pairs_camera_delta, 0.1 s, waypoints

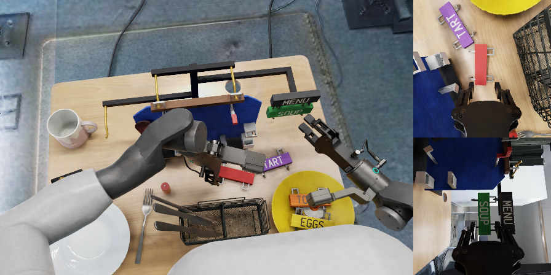R 232 -30 786, -66 -70 28, -1 -36 -93, 41. L 36 85 876, 31 34 89, -24 93 -27, 45. Camera 912, 0 -36 -93

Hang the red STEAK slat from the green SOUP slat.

R: position x=+1 y=+0 z=+0 rotation rx=-0.1 ry=-0.7 rz=-0.6 grip=+1 | L: position x=+10 y=-1 z=+3 rotation rx=-1.3 ry=-1.6 rz=+1.1 grip=+1
